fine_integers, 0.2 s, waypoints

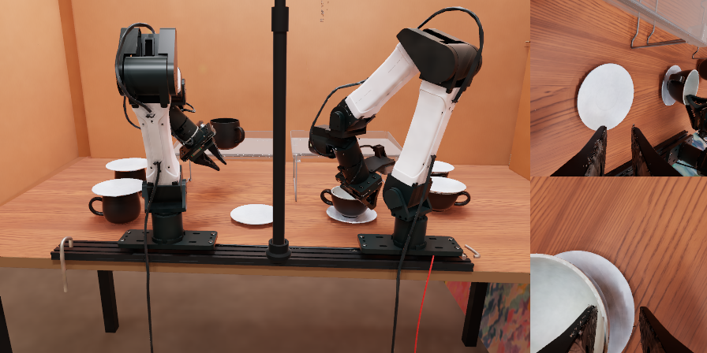R 190 -198 61, 34 -38 -86, -86 -51 -11, 30. L 217 172 147, 29 -61 -73, 9 -75 66, 22. Camera -806 8 443, 95 5 -31, 5 -100 0
18964,-19843,6139,24797,-14624,7507,3002,21711,17228,14653,24069,2416,3154,2177

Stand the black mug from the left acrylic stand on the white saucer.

19279,-19161,7135,24959,-14719,7640,3010,23761,18336,16495,25688,1508,3775,2778
